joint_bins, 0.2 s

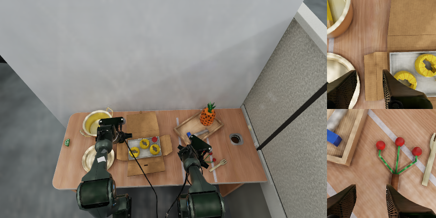R joints 2 72 -26 -31 38 66, 215 -208 63, 29 -28 -92, -65 -76 3, 37. L joints 5 80 -50 0 46 0, 294 184 124, 32 3 -95, 10 -100 0, 34. Camera -122 -37 1001, 56 -2 -83, -3 -100 0

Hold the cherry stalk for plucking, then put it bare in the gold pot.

116 124 131 127 127 127 93 128 128 128 128 128 128 87
